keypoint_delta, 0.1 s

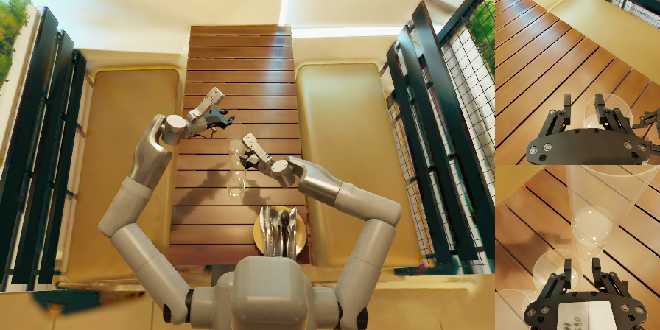R 3 1035 471, -52 65 56, 73 -1 69, 24. L -63 890 573, 62 53 58, 68 0 -73, 29. Camera 1231, 1 92 39, 100 -1 0

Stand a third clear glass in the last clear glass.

R500500500504499502497499496 L477490496501502496495503502
